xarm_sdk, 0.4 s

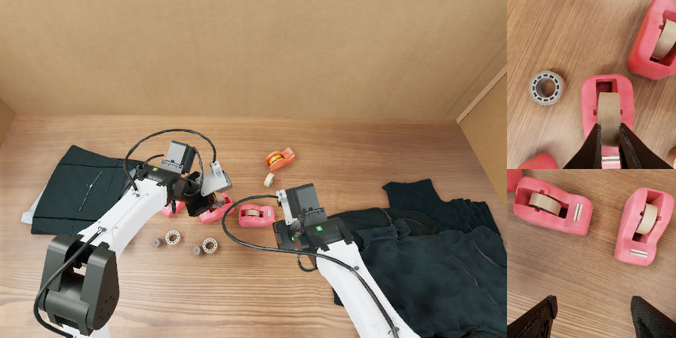R 325 -152 129, 37 12 -92, 29 -96 -1, 57. L 425 51 86, 20 -45 -87, -91 -41 1, 15. Camera 68 -48 889, 49 -1 -87, 0 -100 2
right.set_servo_cartesian([325.1, -152.0, 129.4, -179.5, -23.1, 16.5])
right.set_gripper_position(530)
left.set_servo_cartesian([425.3, 51.2, 85.7, 179.6, -29.7, -65.8])
left.set_gripper_position(139)

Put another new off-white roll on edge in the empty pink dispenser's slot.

right.set_servo_cartesian([325.1, -152.0, 129.2, -179.5, -23.0, 16.5])
right.set_gripper_position(535)
left.set_servo_cartesian([422.9, 52.0, 58.3, 176.9, -27.4, -64.5])
left.set_gripper_position(85)
